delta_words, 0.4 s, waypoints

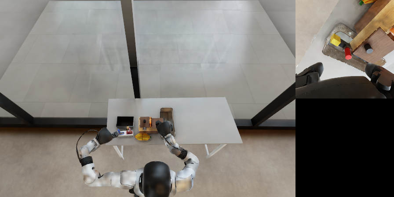R 103 1046 418, 23 93 29, -63 -9 77, 76, tips -26 54 126, -26 142 118, -53 60 56. L -242 1029 351, 13 95 29, 86 -25 44, 47, tips 4 55 129, 5 110 133, 42 40 58. Camera 1204, -1 85 53, 100 1 0

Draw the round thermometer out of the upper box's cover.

R left 93 up 19 near 20 tipaway 9 ccw 36 tipright 11 close 30t503512500i503490500 L away 1 tipaway 0 close 3t500499500i500501500
